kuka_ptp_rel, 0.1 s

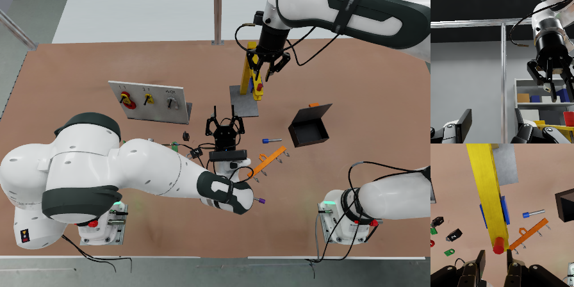R joints 4 7 37 -95 8 93 47, 402 -138 381, -24 6 -97, -12 -99 -3, 32. L joints -75 37 -13 -117 112 57 -147, 310 -7 334, 86 4 52, 5 -100 0, 59. Camera -53 19 935, 36 1 -93, -1 -100 -1

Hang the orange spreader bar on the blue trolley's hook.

R: PTP_REL {A1 0.02, A2 0.05, A3 0.01, A4 0.06, A5 -0.01, A6 0.01, A7 0.03}
R: GRIP(32.4)
L: GRIP(59.1)
